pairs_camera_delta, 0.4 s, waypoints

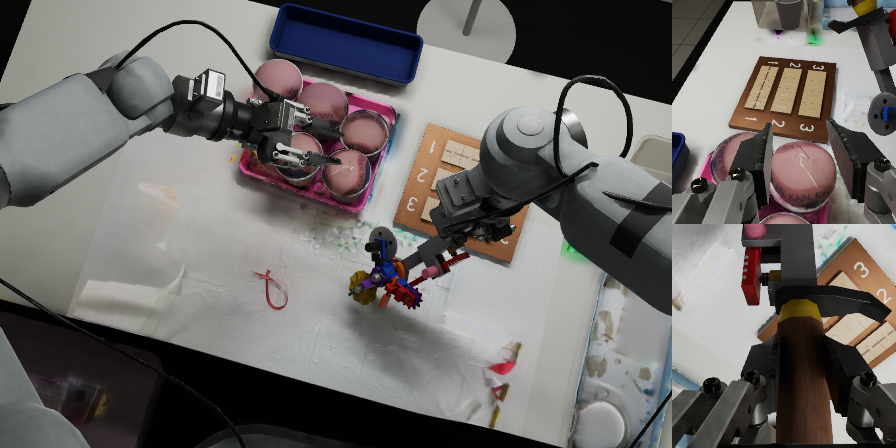R 191 -1 1149, 0 21 98, -41 -89 19, 28. L 0 -107 1168, 84 19 51, -8 97 -22, 35. Camera 1317, 0 -22 -97

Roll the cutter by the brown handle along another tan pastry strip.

R: position x=-7 y=-90 z=-44 rotation rx=+14.2 ry=+9.8 rz=-26.9 grip=-28 | L: position x=+0 y=+0 z=+0 rotation rx=+0.0 ry=-0.1 rz=+0.0 grip=+1
